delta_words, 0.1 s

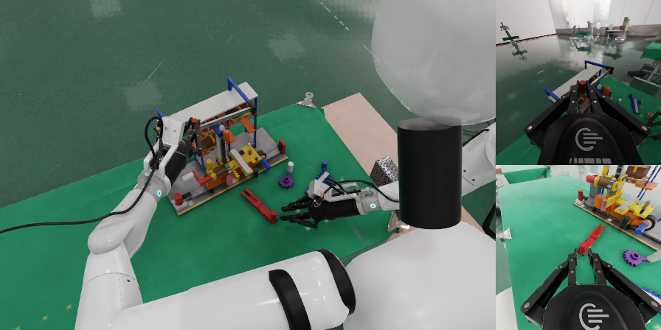R 107 1144 622, -84 53 14, 16 0 99, 26. L -143 848 724, 26 26 93, 95 7 -29, 16. Camera 1196, 0 82 57, 100 0 0

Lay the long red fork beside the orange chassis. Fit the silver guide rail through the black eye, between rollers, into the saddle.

R right 0 tipaway 0 open 1 L right 6 down 1 away 3 tipaway 0 close 16
